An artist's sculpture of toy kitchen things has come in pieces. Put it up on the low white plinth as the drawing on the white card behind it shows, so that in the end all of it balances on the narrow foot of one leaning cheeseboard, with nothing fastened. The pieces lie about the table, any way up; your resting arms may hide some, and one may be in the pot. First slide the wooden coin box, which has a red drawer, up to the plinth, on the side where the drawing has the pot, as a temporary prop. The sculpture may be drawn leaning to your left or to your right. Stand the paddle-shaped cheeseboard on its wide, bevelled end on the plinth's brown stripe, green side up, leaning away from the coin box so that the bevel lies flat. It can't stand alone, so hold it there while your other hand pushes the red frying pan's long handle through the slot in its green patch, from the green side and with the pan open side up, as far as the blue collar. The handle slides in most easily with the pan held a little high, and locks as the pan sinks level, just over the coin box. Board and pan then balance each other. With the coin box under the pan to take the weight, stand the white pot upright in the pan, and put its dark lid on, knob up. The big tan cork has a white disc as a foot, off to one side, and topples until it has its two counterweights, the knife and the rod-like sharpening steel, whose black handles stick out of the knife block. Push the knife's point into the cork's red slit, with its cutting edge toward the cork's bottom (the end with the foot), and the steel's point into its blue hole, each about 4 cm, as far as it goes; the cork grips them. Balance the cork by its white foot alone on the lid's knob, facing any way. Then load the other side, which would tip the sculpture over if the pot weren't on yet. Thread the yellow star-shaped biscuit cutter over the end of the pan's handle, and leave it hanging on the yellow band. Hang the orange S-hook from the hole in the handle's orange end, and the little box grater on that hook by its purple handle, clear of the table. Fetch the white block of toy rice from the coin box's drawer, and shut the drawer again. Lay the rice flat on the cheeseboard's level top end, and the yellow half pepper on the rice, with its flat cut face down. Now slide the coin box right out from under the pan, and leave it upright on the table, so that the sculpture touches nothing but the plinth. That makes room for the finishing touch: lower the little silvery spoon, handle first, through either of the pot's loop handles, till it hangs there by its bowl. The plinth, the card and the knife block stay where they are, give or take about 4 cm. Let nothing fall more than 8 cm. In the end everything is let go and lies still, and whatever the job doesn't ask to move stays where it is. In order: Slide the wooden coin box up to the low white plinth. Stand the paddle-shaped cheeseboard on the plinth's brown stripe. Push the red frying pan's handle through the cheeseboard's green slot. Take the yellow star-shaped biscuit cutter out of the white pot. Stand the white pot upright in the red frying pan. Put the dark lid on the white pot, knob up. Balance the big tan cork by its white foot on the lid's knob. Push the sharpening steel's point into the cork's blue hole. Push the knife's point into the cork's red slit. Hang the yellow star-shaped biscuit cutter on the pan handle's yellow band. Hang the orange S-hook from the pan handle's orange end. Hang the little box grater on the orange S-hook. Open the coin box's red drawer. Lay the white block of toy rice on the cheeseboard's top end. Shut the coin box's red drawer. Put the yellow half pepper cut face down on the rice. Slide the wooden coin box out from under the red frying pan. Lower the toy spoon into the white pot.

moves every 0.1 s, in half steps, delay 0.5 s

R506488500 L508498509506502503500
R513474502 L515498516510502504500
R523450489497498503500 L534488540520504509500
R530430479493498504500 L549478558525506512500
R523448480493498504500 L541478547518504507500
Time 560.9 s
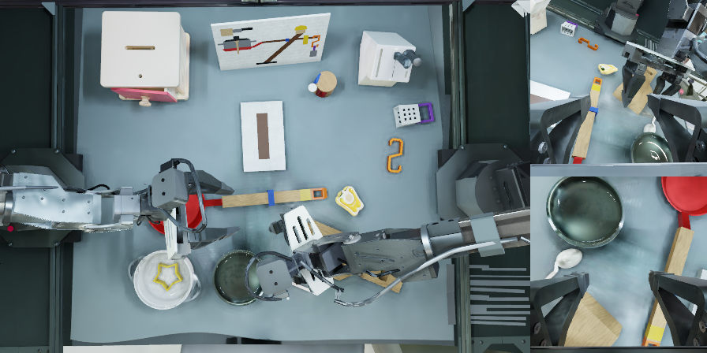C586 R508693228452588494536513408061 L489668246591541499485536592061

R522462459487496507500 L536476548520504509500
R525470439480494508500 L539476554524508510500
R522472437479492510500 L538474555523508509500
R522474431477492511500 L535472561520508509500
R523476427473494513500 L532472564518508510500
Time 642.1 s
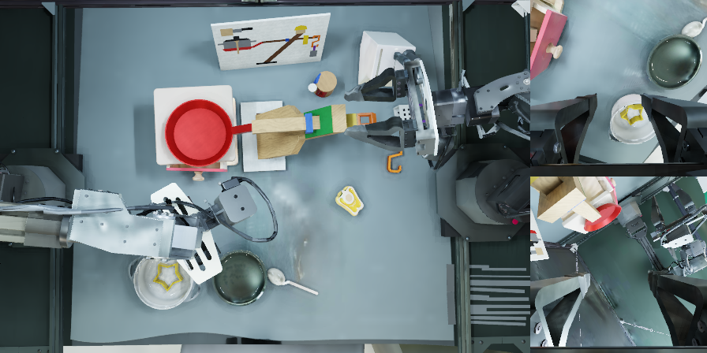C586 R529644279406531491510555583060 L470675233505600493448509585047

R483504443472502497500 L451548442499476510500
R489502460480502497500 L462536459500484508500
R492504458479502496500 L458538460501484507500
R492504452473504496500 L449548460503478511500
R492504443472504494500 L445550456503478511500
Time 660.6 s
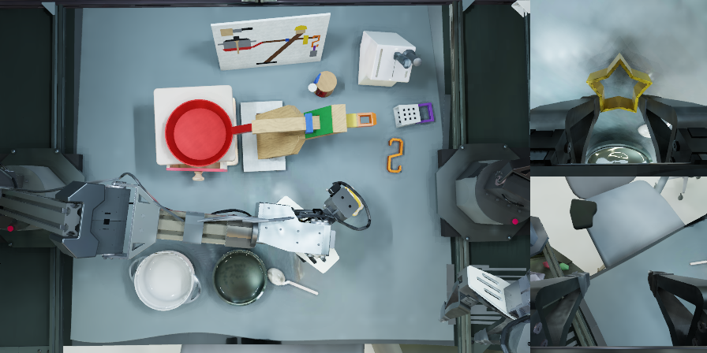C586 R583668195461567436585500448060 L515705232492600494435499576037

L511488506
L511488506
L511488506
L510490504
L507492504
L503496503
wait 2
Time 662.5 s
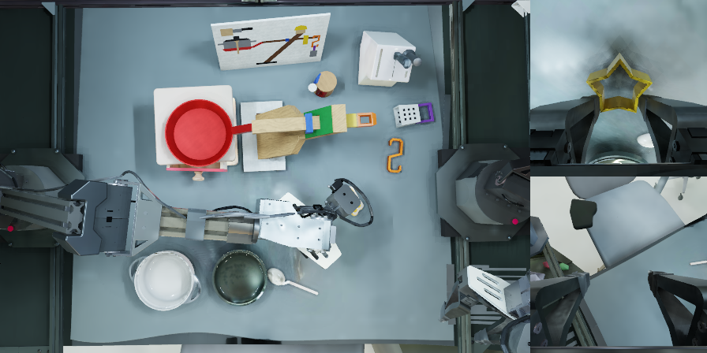C586 R583668195461566436585500448060 L517708233495600494435501576037

L493516501
L496508501
L497504500
L499504501
hold
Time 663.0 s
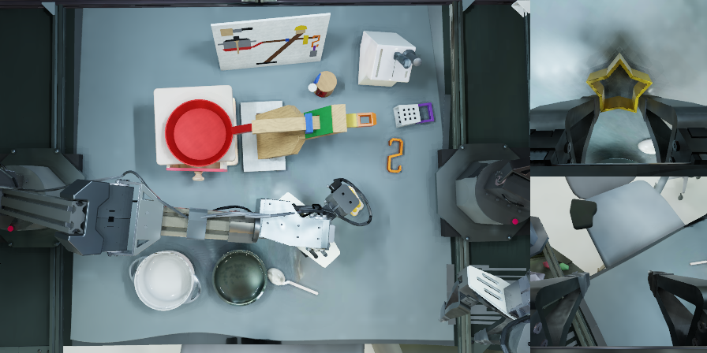C586 R583668195461566436585500448060 L517710233495600494435501576037

hold
hold
L500500500500500500517
L500502500500500500517
L500500500500500500515
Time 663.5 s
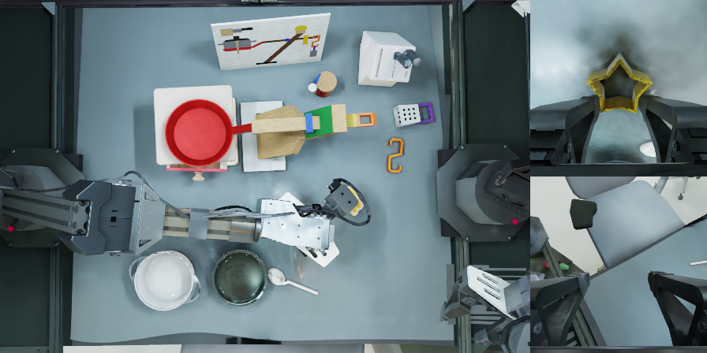C586 R583668195461566436585500448060 L517711233494600494435500576037

hold
hold
hold
hold
hold
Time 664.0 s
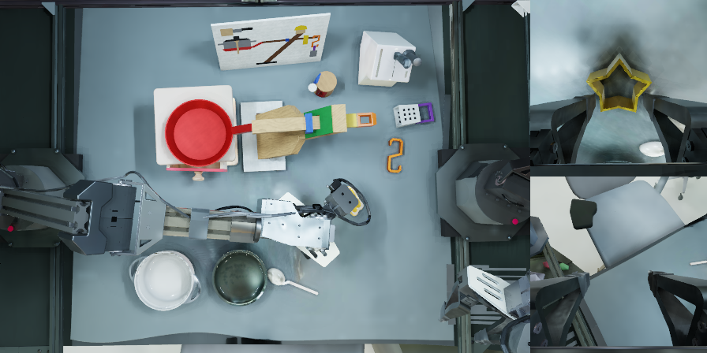C586 R583668195461566436585500448060 L517711233494600494435500576053

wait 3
L501492501
L501486501
L501470501
L503458503
R493502499499504496463 L498440516500504497475
R487500496499508493463 L497426528499510496475
R475500494497516489477 L493416544499516493486
R470498493496520484495 L485414554500520492500
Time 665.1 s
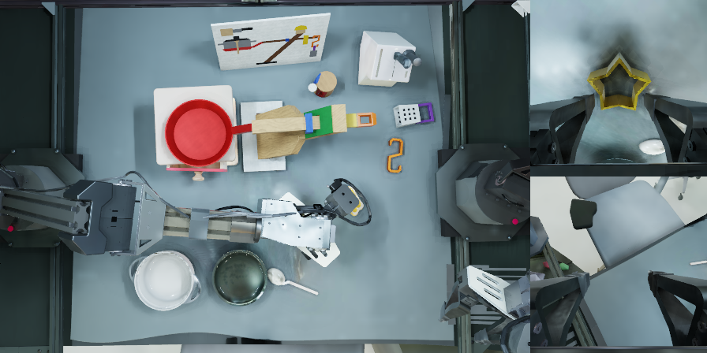C586 R583668195461567436585500448060 L517709233493600495435500576053

R468498493496522484500 L481422555501522493500
R465496493494524483500 L473430555501524496500
R463500494494524483500 L467432552501526496500
R460498494493526484500 L466432556501526496500
R473498496496518490500 L474450537501516496500
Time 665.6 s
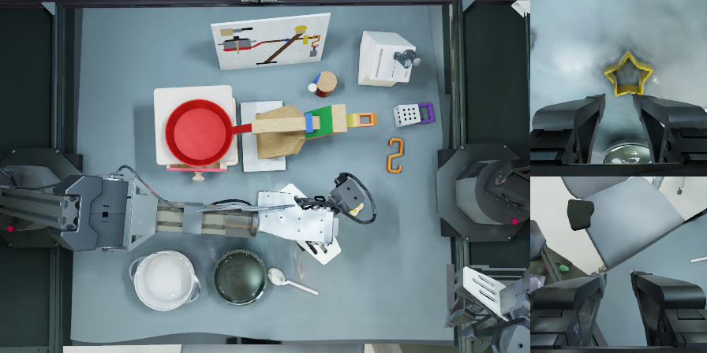C586 R580669194461569438581494442024 L516698239494600495444501583029

R473498496496516490500 L471454537501516496500
R468498496494520489500 L463452542500522497500
R459500498493526484500 L459440549501526496500
R472498500496518490500 L470456538501514496500
R463500500493522487500 L462464521503516497500
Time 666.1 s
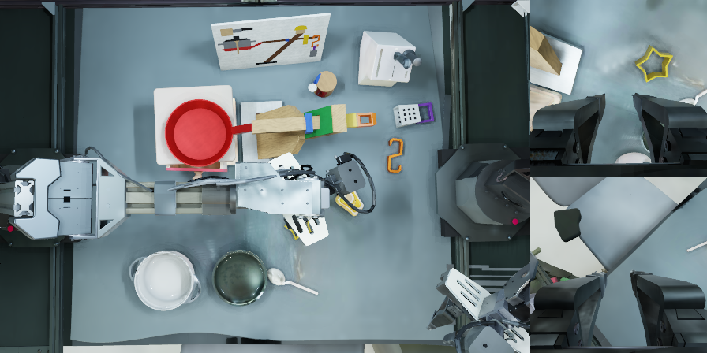C586 R573670192460572443569483430024 L511685251496600497460501592029

R455502497493526484500 L450468507501524499500
R459502501493524487500 L459472498501520499500
R467500501494518491500 L468486487501512499500
R475498500494514494500 L473500476501508499500
R477496503494514494500 L476506467499508499500
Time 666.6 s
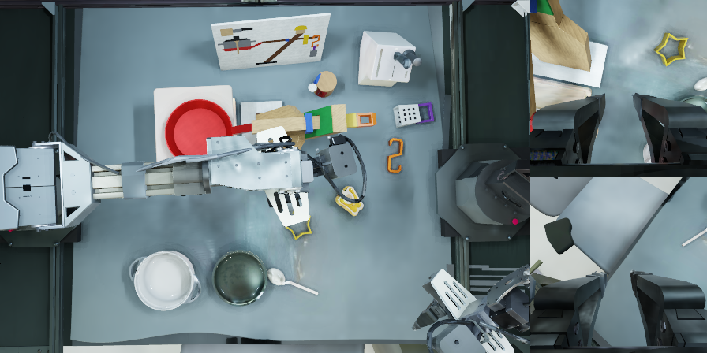C586 R567671192459574447557475422024 L504677259497600498475501597029

R480496503494512494500 L479502464499506499500
R483494503496510496500 L483502472
R484494501497508497500 L483502474499504499500
R487494501497508497500 L486502477
R489496503496508499500 L485502476500504500500
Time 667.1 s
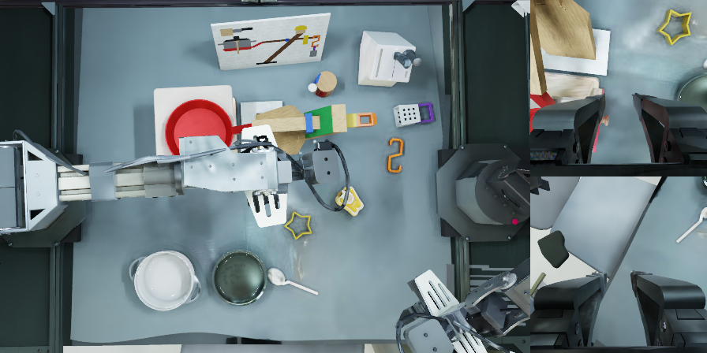C586 R559672191458577451542468415024 L497675257498600499485500599029

R489496503496506499500 L486502477
R489494503497506500500 L487502479
R491492503 L492500486
R496492501 L493498490
R497492503 L493500493
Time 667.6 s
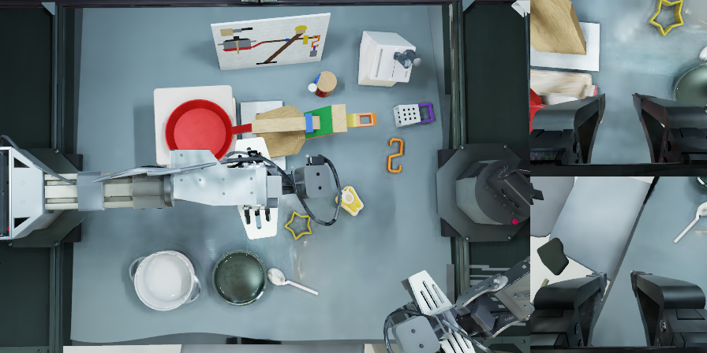C586 R557673191458577452536466413024 L495676253498600499488500599029

R499492501 L493500493
R497490500 L494498491
R499492501 L496498493
R499492501 L496498493
R499492501 L493498493
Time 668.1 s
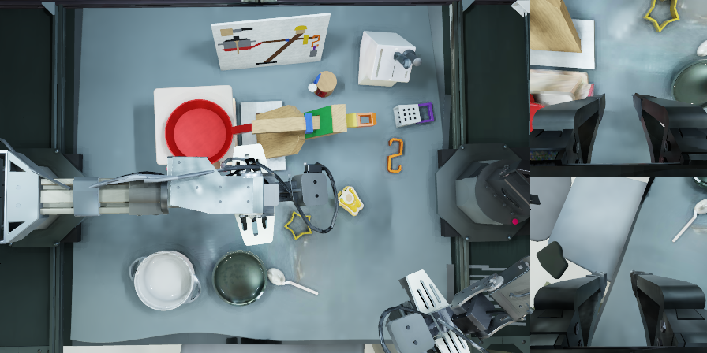C586 R556673192458577453534465413024 L494676252498600500489500599029

R497490500 L494498491
R499492501 L494498491
R499492501 L496498493
R499492501 L494498491
R497490500 L496498493
R499492501 L496498493
R499494501 L494498491
R483498503496508496500 L476508470499504499500
R467502504494518491500 L459518447499508499500
R456504507493524487500 L450522429499510499500
R467502507494518491500 L462516445500506500500
R467504507494518491500 L457518450500506500500
R463508508493520490500 L447526452500506500500
R455508511492524489500 L438528446500508500500
R466502508493518493500 L454522456500508500500
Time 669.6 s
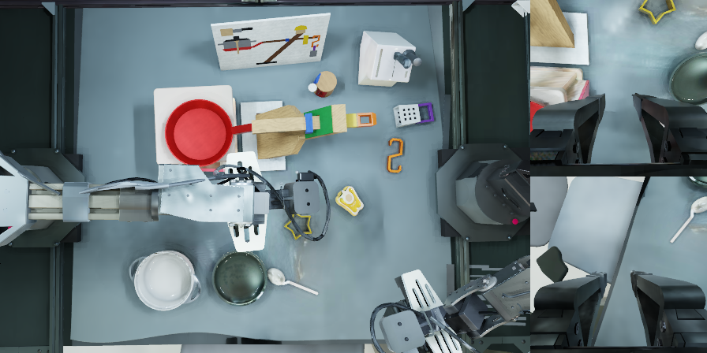C586 R552674192458578454526462411024 L489678246499600499492500600029

R466504508493518493500 L449522460500506500500
R463506508492520491500 L439528461500506500500
R456510512492526489500 L428534456500508500500
R469504511494518494500 L448524464500508500500
R467502512494518494500 L445528470499506501500
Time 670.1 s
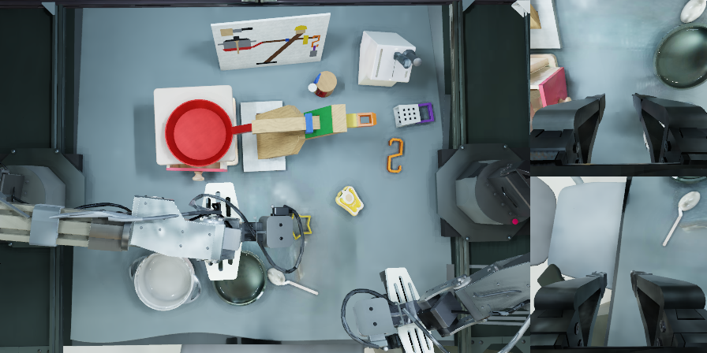C586 R545677193458580457509457410024 L480682236500600500498500600029

R460506514493520493500 L434534473500506503500
R455510519492524489500 L424536468500508503500
R466504514493518493500 L441528471500506503500
R460510519492524491500 L439530478501506501500
R447518524490530487500 L429536480501506501500
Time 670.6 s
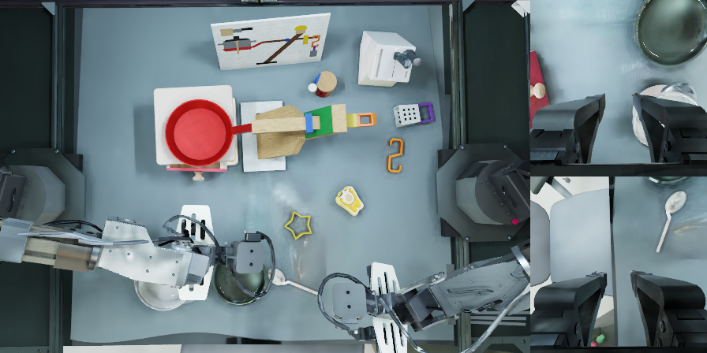C586 R538680195458581460493453412024 L470687229501600499503500600029

R433524535489538486500 L441530483500506503500
R432526542487540484500 L459522487
R455512528492526491500 L477516497
R457514528490524493500 L483512500
R452518534489530491500 L487510498
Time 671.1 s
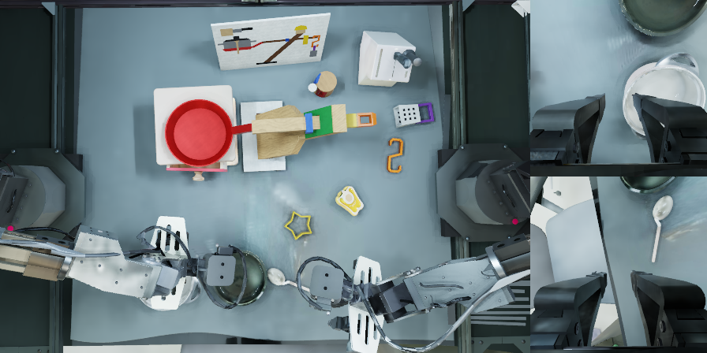C586 R529684198459583463473450418024 L457692224502600500508500600029

R459512529490524493500 L487510498
R457514536490526493500 L487512498
R457518534490526493500 L489510500
R462514532493524493500 L490508499
R467510532493522496500 L490508499
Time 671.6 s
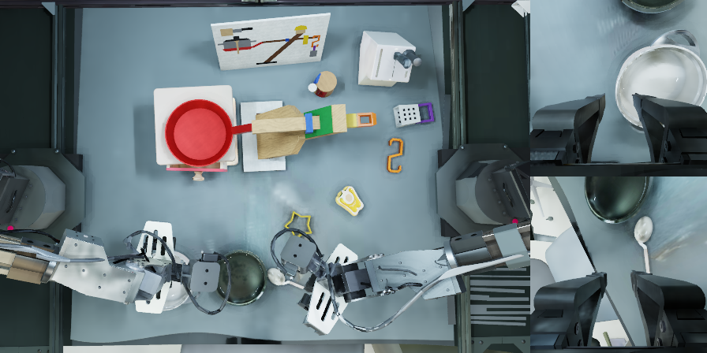C586 R517691205459585467449449431024 L454694223502600499510501599029

R473508527493518496500 L490508499
R476506524493516496500 L490508499
R479502521494514497500 L493508499
R483498517496512499500 L492508497
R487494513497508500500 L493508499
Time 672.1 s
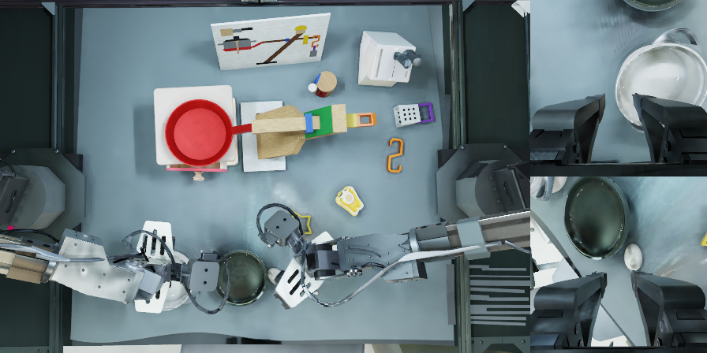C586 R509697212459586470434450445024 L453694223501600499510501600029

R489492511497506500500 L493508499
R489492511497506500500 L490508499
R490494513497508500500 L493506499
R489494514497508500500 L490508499
R491490511 L490508499
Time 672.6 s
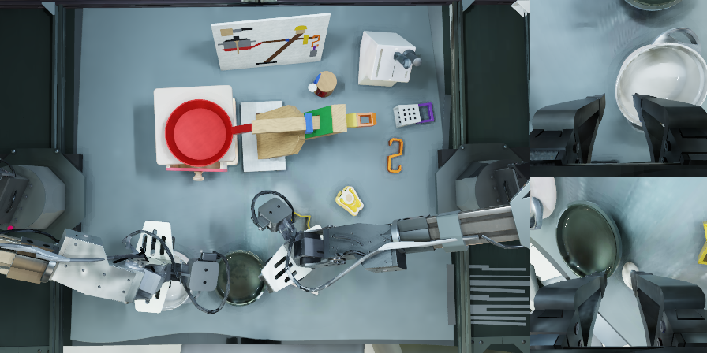C586 R505700216460587471427451453024 L453694223501600499510501600029

R494488506 L493508499
R497486503 L493508499
R499484501 L493508499
R499486501 L493508499
R499484501 L492506497
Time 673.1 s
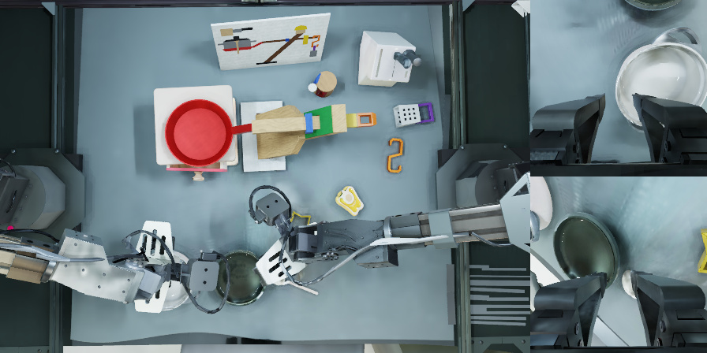C586 R503702218460587472424451458024 L453694223501600499510501600029

R499484501 L493508499
R499486501 L492508500
R499486501 L492508500
R499490501 L492508500
R500494503 L493508499
L493506499
L493506499
L494506497
L493506499
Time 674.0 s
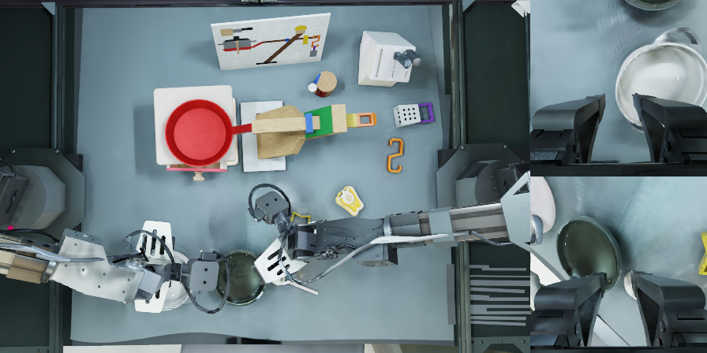C586 R503701218459587472424451458024 L453694223501600499510501600029

L494504497
L494504497
L496504499
L496504499
L496504499
L493506499
L496504499
L496504499
R500508494 L493516499
R497514489 L492528500501502504500
R492526486503498500500 L490538501
R492538483 L494540500
R492536483 L494534500503504503500
R490526482 L494530500
R489520483 L496528501
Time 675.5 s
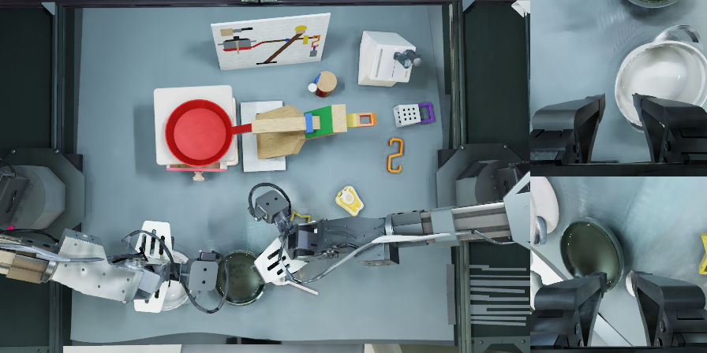C586 R502700218458586472424450459024 L452696223501600499510501600029

R489520483501498501500 L496526501
R490518484 L496524501
R494514486 L496518501
R494510489 L493516501
R494510491 L497508500499504501500
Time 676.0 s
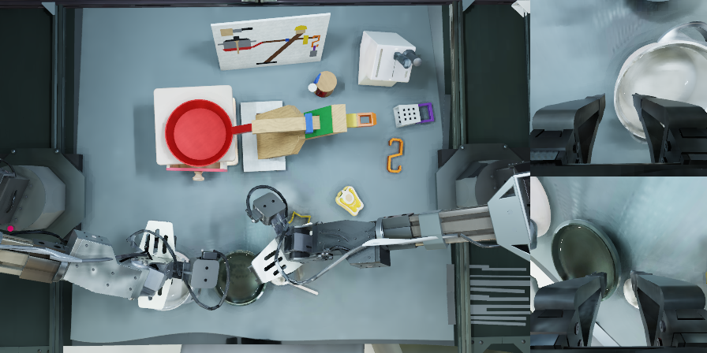C586 R501705217459587473423451459024 L452701223500600500511500599029

R494508494 L500502500
R494506494
R494506494
R496506496
R496508496
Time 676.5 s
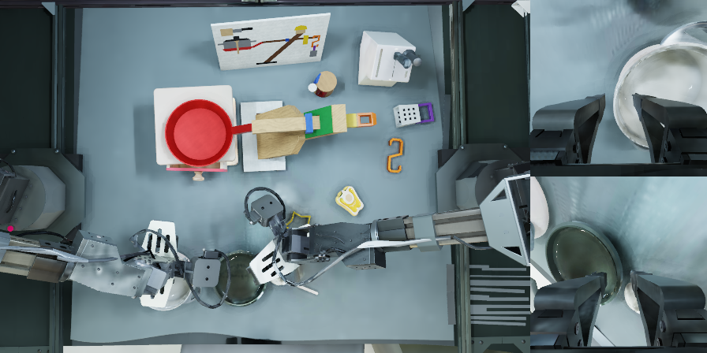C586 R500707217458587473424451458024 L452703223501600500511500599029

R497508494
R497508494
R496508496
R496508496
R497508494
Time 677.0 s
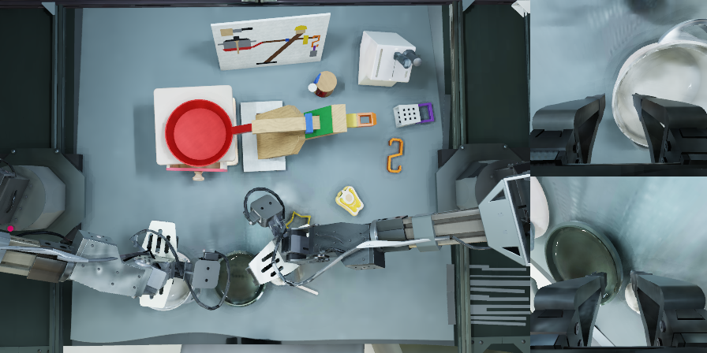C586 R500707217458587473424450458024 L452703222500600499513501599029

R496508496
R496508496
R496508496
R496508496
R496508496
R499508496
R496508496
R499506496
R499504496
R499504496
R499504496
R497504497
R497504497
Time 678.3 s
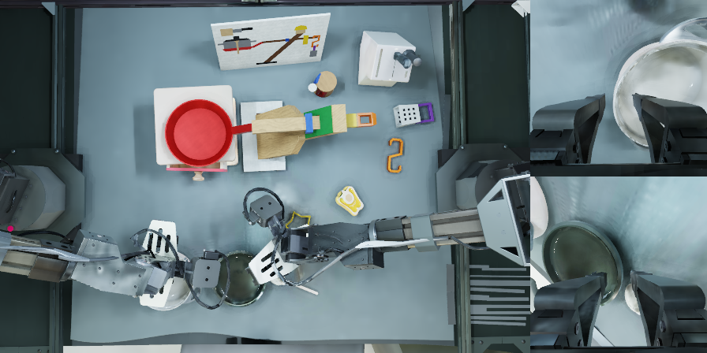C586 R500707216459587473424451458024 L452704223500600499513501599029

R496502496
R499502496
R499502496
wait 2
R499502499500500500476 L500500500501498499471
R499502499501500499476 L500500500501498499471
R497500497501500501490 L500500500501500499485
L500500500500500500495
R501502496 L499502499500500500495
R501502496 L497502500500500500495
R503502494
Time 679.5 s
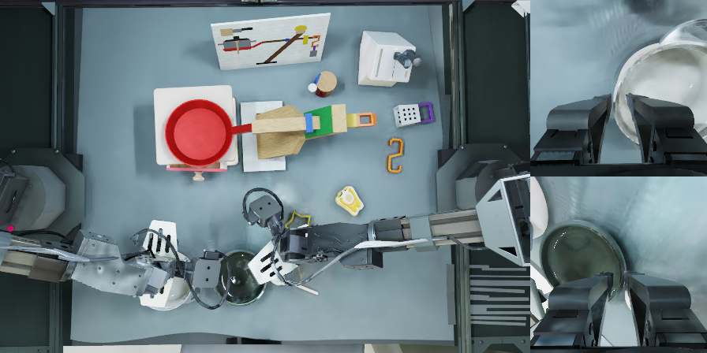C586 R499707217459587473424451458000 L452704223500600499512501599006

R503502494
R504504496
R504504496
R503504494
R503504494
R504504496
R503504494
R503504494
R504504496
R503502494
R503504494
R503504494
R504500496 L497492500
R507498496 L497484500
R508490500 L499466501
R511484500 L500448503
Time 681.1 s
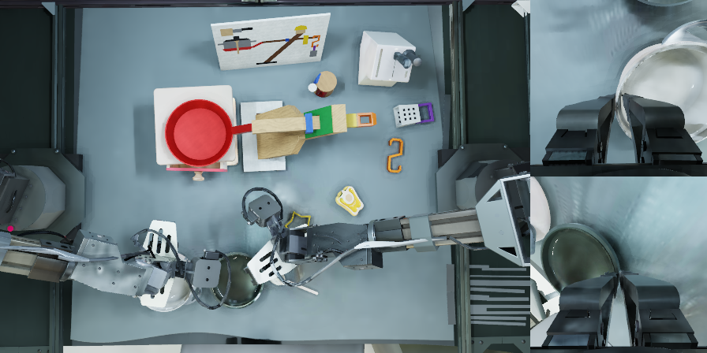C586 R499707217458587474424450458000 L453704223501600499512501599006

R516474502 L507434513499490499496
R520466506 L514428526497482497500
R521456504 L518426547496470496500
R523450503499500501500 L519422562496460496500
R509452483493502507540 L514424568496458496498
R495456466489504514540 L509428567496460496498
R492468463490504513540 L508444548496470496498
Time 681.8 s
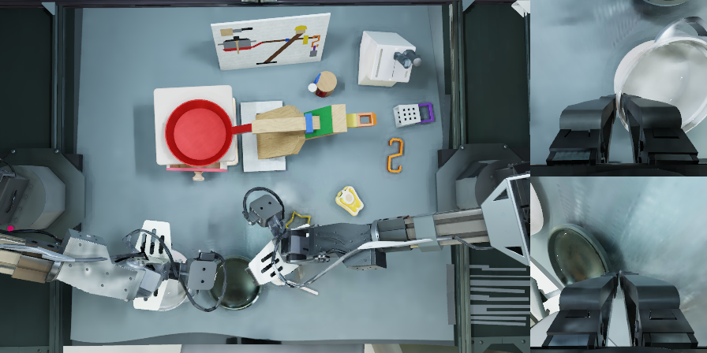C586 R500704217458587473424450457000 L451695224499600500509500600002

R485470450486506517530 L504446547496470496498
R475468440483510522517 L501444550496468496498
R475472443484510521506 L501446547497470494498
R476472439483512522500 L498444552497466494498
R472472438481516524500 L494440557496464496498
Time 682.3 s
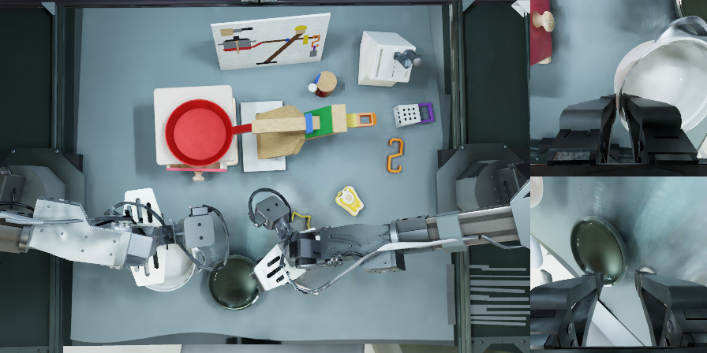C586 R500695213452583470427444462044 L452682238500600498482502598002

R481484455487512518500 L500452545499472496498
R482482456487516518500 L507458550497468497498
R479478456486522520500 L517460554496464496498
R482474456484528524500 L528466571496456496498
R486474457486532523500 L535474578497454494498
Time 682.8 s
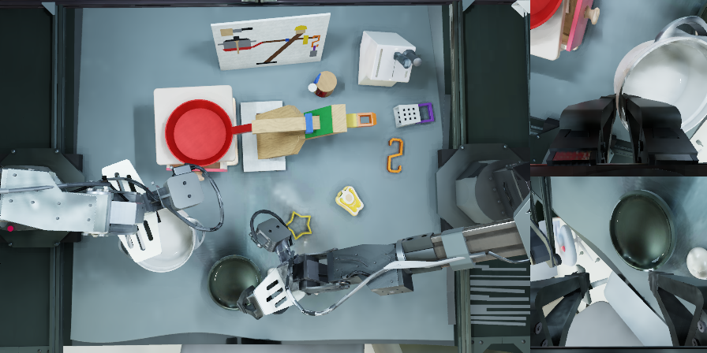C586 R493687201435568466435427478060 L450673248502600496460504591002

R493480473490536521500 L536480579497456494498
R500484483491538517500 L536482582496456496498
R509490494494540514500 L533484585496458496498
R517496500497540511500 L529484586496458496498
R514498500500528508500 L518486561499470496498
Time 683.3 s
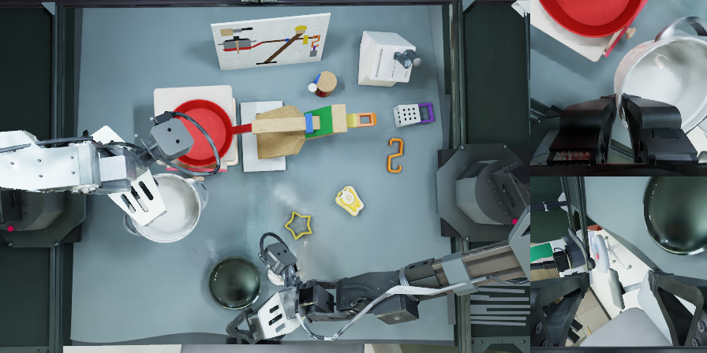C586 R488682192420553472446416497060 L452667260505600496436506576002

R521502507503528506500 L514486557499472496498
R530506516506534503500 L516486562499472496498
R541516519510540501500 L514486557499476496498
R548528517511540500500 L508488545500482497498
R537546520513536499500 L508488523500490497498
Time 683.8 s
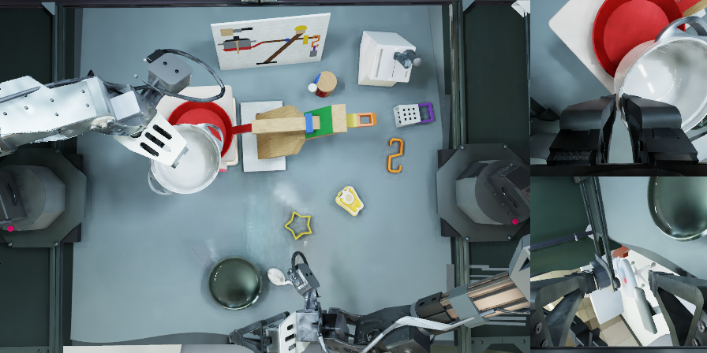C586 R491680191410543496457411516060 L457666277508600495415509552002

R522554520514532497500 L507488513
R511548517513526499500 L506488509
R506538511510520499500 L504490507
R503534509508514500500 L504490507
R503528506507510501500 L503492506
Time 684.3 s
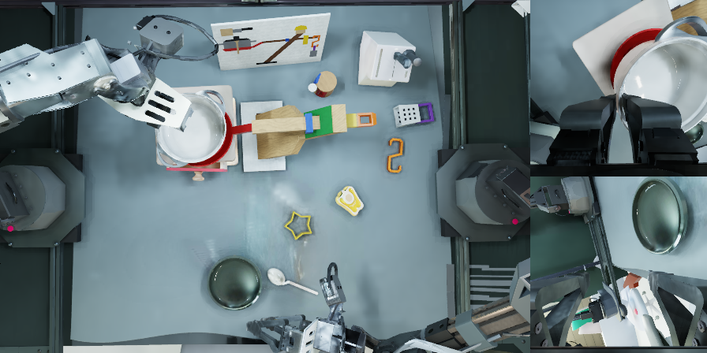C586 R498685195412542523462410522060 L458666285509599496409510541002

R501522504506508500500 L503492506
R504518501506506500500 L503494506
R503514500504504501500 L503492506
R503510497 L503494506
R501510499503504500500 L503492506
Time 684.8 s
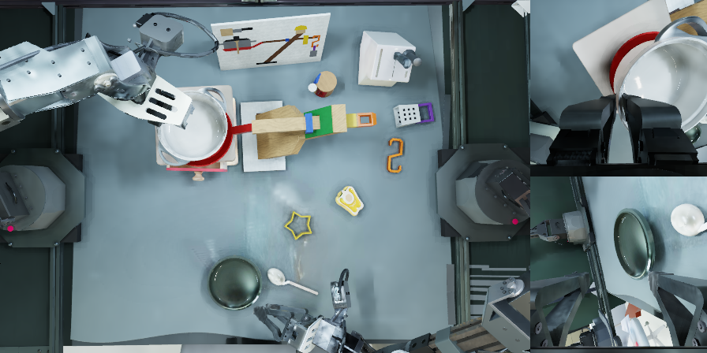C586 R499695199418541540465409521060 L459665285510599496409511540002

R503514500506504500500 L503492506
R504510499 L503492506
R504506496 L503492506
R501500496 L504494504
R500500494 L503494506
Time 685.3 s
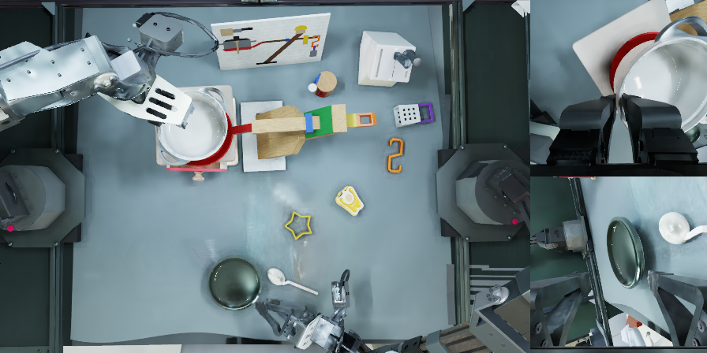C586 R500698200420540544466408521060 L459665285510599496409511540002

R499498496 L501498501
R501498496
R500496494
R500496494
R500496494
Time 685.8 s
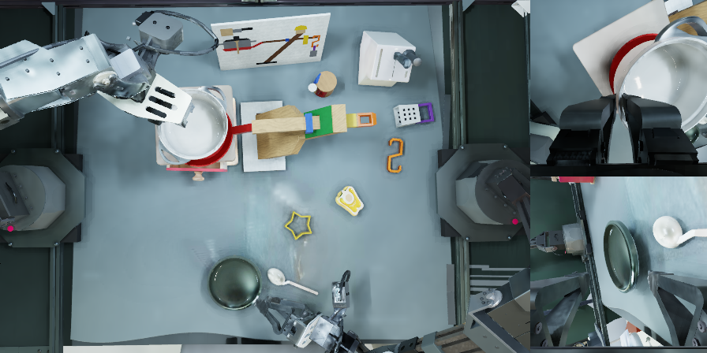C586 R500699200420539546466408519060 L459665286510599496409511540002

R501498496
R501498496
hold
hold
R501498496
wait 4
R493500504 L499504499499502499498
R489504508500502500500 L497508497497502494498
R481508515 L497516497494502491498
R476512518 L494526494494504491498
R472510522 L494528494494504489498
R470508521 L496528493494504489498
R470506521 L494530494494504491498
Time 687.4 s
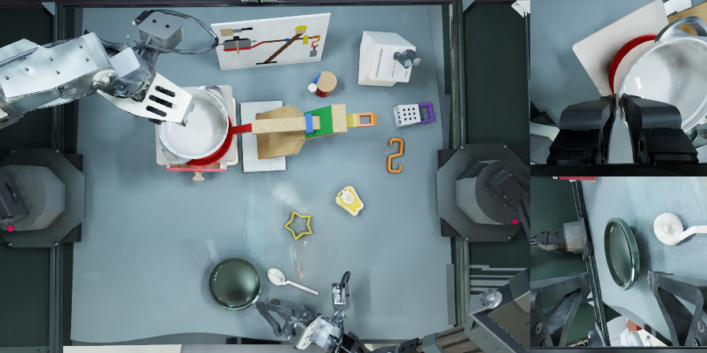C586 R500699200420538546466408519060 L460665286512599495409513540002

R470504521 L494532494494504497498
R472506522 L494528491
R473504521 L494526491
R479504518 L494522491
R482504513 L494522494
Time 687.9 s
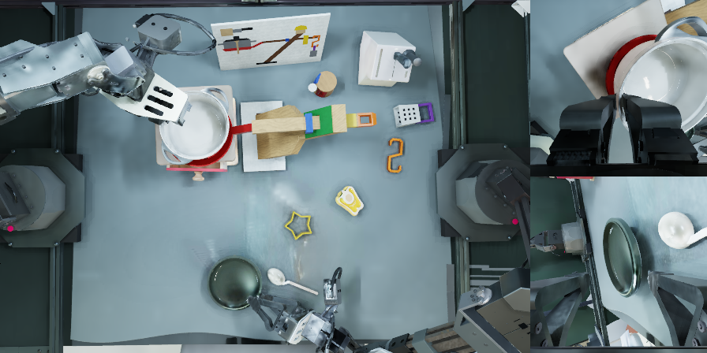C586 R495701202420539546467408519060 L460670286519598491411521541002

R483504514 L496522493
R489504508 L493520493
R493502501500500500500 L494516494
R494502503 L496510496
R496502504 L499506496500502500498
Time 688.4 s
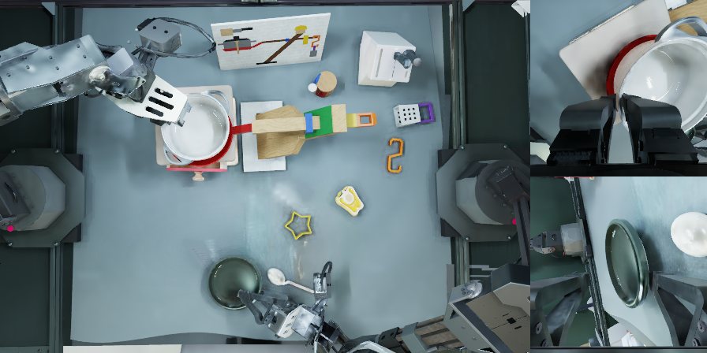C586 R491702205420539546467408520060 L460673286520597490412522541002

R497502506 L499506496
R497502503 L497508497
R497502506 L497506497
R497502506 L497506497
R497502506 L496508496
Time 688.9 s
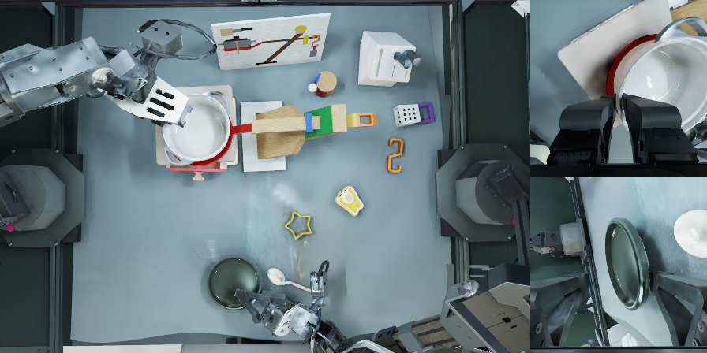C586 R490702205420538546467408519060 L460674286521597490412523541002

R497502506 L497506497
R497502506 L496506496
R497502506 L497506497
R496500504 L496506496
R497502506 L496506496
R496502504 L497506497
R497502506 L497506497
R497500506 L496508496
R496502504 L497506497
R497500506 L496506496
R497502506 L496508496
R497502506 L496506496
R497500506 L496506496
R497500506 L496506496
R497502506 L496506496
R497502506 L497506497
R497500506 L496506496
R497500506 L496508496
R497500506 L496506496
R499502504 L497506497
L496506496
L496506496
L496506496
R499502501501500499460 L496506496500502500522
R500500500500500500460 L497506497500502500522
R499500501500500500460 L496508496499502501516
R500500500500500500473 L496506496
R500500500500500500483 L496506496
R499500501500500500484 L496506496
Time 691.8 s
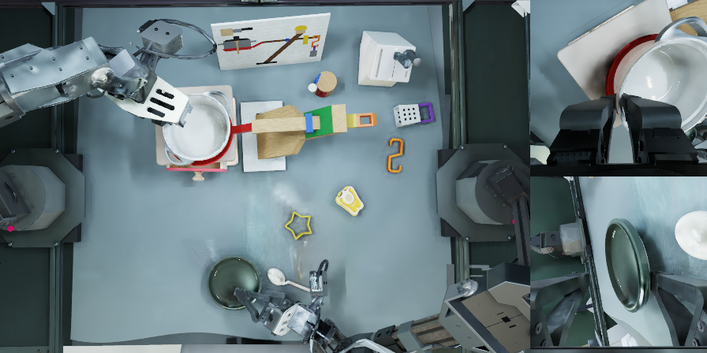C586 R490702205420539546467408519047 L460674286521597491412523541008

R500500503500500500484 L494506494
L494506494
L496506496
L496506496
L494506494
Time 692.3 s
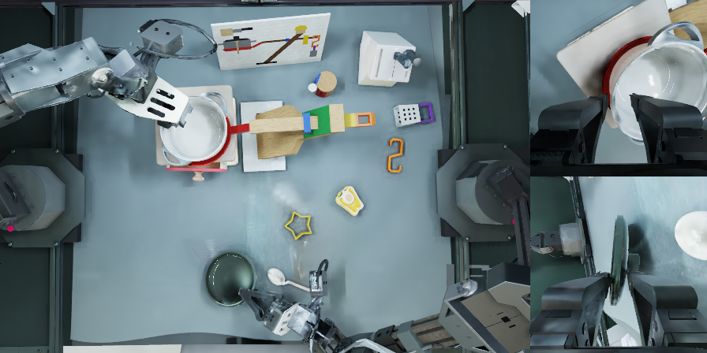C586 R490703205420539546467408519016 L460674286521597491412523541023

L494506497
L494506494
L496506496
L494506497
L496506496
L494506494
L494506494
L494506494
L496506496
L496506496
R500492500 L496506496
R501486501 L494506497
R500468497 L494506494
R500452497 L494506494
R499440499501500501490 L494506494
R499436501503500500490 L494506494
R500444503510494499490 L494506497
R501452507518492496490 L494506497
R501466513528488495490 L493500496
R501472516534486492490 L493492496
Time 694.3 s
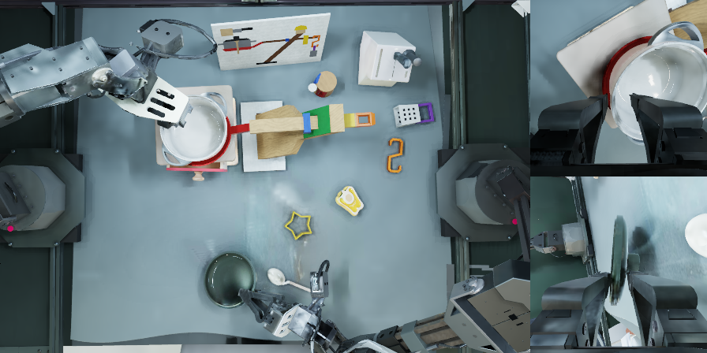C586 R490697205420539546466408519016 L460674286521597491412523541023

R501476518537486492490 L493474499
R501476518540486492490 L493456501
R501476516540484492490 L494444503
R503476514540484492490 L494440503
R503476514540486492490 L503448494497492500524
